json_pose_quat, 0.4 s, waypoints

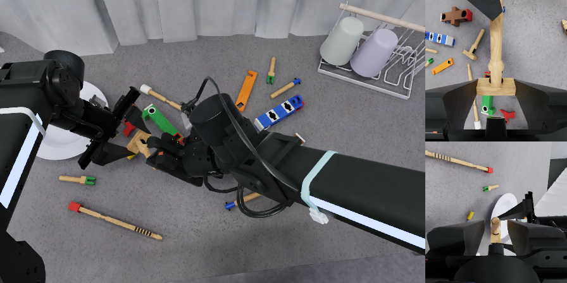R 354 44 215, 33 71 -63, 26 57 78, 33. L 428 73 169, -11 -51 -85, -48 78 -40, 50. Camera 157 6 756, 36 -11 -92, -29 -96 1
{"right": {"position": [0.354, 0.044, 0.215], "rotation": [0.095, 0.196, 0.880, 0.422], "gripper": 0.033}, "left": {"position": [0.428, 0.073, 0.169], "rotation": [0.119, 0.223, -0.936, 0.245], "gripper": 0.050}}

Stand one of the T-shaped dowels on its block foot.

{"right": {"position": [0.357, 0.049, 0.209], "rotation": [0.099, 0.198, 0.880, 0.421], "gripper": 0.032}, "left": {"gripper": 0.008}}
